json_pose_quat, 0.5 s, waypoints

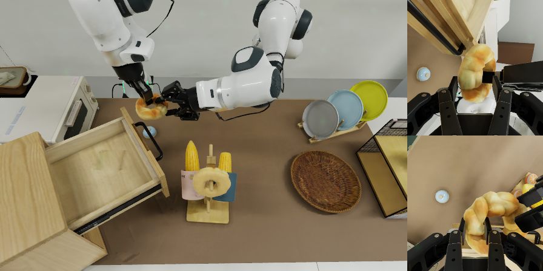R 537 -190 356, -6 19 -98, 80 59 7, 30. L 577 -131 361, -22 -85 -48, -13 -46 88, 54. Camera 1072 -31 892, -59 3 -81, 2 100 2
{"right": {"position": [0.537, -0.190, 0.356], "rotation": [0.070, -0.445, -0.889, -0.074], "gripper": 0.030}, "left": {"position": [0.577, -0.131, 0.361], "rotation": [0.508, 0.851, -0.115, -0.061], "gripper": 0.054}}

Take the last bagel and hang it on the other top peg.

{"right": {"position": [0.538, -0.191, 0.356], "rotation": [0.071, -0.447, -0.889, -0.075], "gripper": 0.000}, "left": {"position": [0.574, -0.135, 0.352], "rotation": [0.496, 0.859, -0.112, -0.067]}}
